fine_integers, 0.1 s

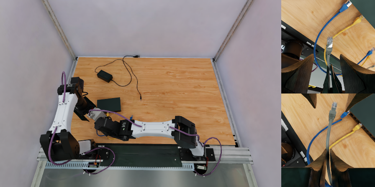R 123 237 132, 44 67 -59, 84 -55 0, 5. L 176 307 149, 1 1 -100, 75 -67 0, 49. Camera -152 20 963, 51 1 -86, 1 -100 0
12326,23669,13195,-21775,-11765,-10946,515,17623,30748,14858,-28665,-12814,-241,4948

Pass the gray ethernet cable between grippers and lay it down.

12672,24023,12721,-21639,-11920,-11035,0,16740,30176,14661,-28816,-12586,237,4918
